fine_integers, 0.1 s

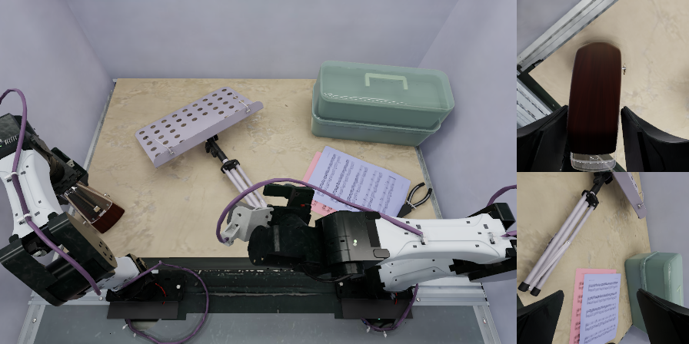R 125 -45 269, 71 37 -59, 69 -24 68, 88. L 218 482 164, 22 31 -92, 81 -59 0, 55. Camera -110 11 854, 48 -1 -88, -1 -100 1
12509,-4509,26905,19182,17696,12725,8780,21788,48172,16361,-26025,-13215,-5149,5466

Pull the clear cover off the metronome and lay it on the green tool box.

12508,-4511,26898,19182,17701,12720,8780,21795,48179,15741,-25888,-13555,-5142,1365
